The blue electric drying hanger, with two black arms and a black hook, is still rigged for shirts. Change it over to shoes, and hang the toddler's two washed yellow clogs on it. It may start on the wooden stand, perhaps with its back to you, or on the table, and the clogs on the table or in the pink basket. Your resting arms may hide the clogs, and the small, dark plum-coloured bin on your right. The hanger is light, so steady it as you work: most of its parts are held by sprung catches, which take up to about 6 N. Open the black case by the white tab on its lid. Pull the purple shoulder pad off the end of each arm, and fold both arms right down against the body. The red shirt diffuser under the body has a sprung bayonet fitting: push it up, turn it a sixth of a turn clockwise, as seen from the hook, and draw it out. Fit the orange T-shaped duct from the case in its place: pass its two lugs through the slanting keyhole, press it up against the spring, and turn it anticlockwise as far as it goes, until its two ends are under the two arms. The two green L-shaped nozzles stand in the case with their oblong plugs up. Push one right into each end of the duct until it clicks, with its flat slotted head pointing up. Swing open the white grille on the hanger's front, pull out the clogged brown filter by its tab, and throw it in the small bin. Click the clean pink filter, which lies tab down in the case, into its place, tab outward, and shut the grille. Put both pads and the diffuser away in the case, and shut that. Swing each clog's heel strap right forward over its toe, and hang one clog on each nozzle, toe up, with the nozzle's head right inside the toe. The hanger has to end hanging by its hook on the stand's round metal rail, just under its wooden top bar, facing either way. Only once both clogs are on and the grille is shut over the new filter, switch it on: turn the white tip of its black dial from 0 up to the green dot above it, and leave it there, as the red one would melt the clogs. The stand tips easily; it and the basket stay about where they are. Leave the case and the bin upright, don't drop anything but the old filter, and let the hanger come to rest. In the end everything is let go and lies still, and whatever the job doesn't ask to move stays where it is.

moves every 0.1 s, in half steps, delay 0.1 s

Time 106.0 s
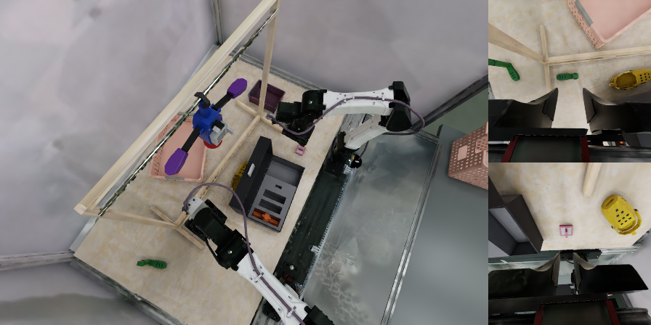C572 R553726349498600503548498588030 L463714268446570547570507571055

L681506411486610502500
L685516435498616507500
L674522476515618519500
L657518505530616527500
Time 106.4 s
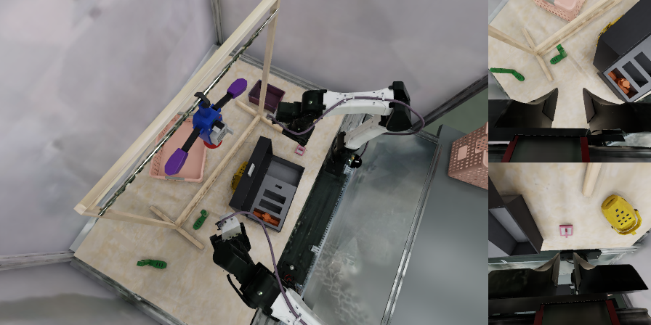C572 R553726349498600503548498588030 L486710255466567566594516532055

L645520537541614530500
L637516556548612532500
L620516583534600509500
L602518601516588489500
